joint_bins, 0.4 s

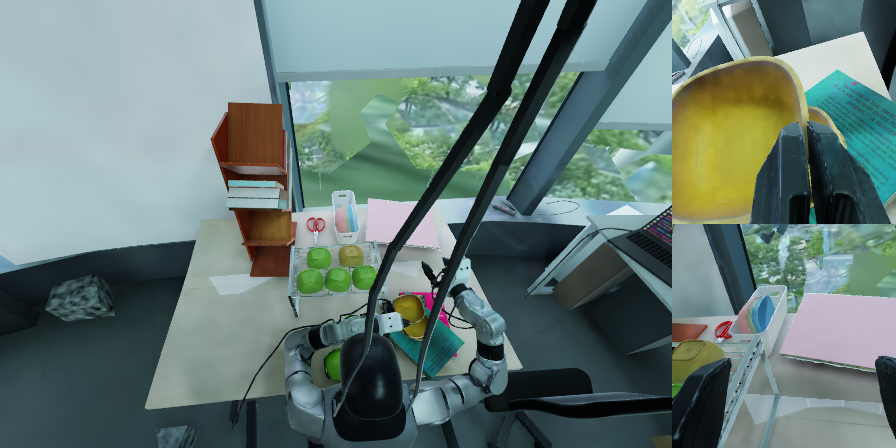R joints -31 -72 -31 -9 94 60 -9, 351 -245 312, 96 26 -13, 24 -96 -15, 69. L joints -67 21 -41 -30 -49 55 -8, 216 -155 201, 14 -95 -30, -95 -4 -30, 2. Camera -115 66 1021, 67 -3 -74, -6 -100 -1

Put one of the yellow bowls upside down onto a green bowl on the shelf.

90 155 156 131 135 110 111 209 151 149 153 115 121 107 115 0
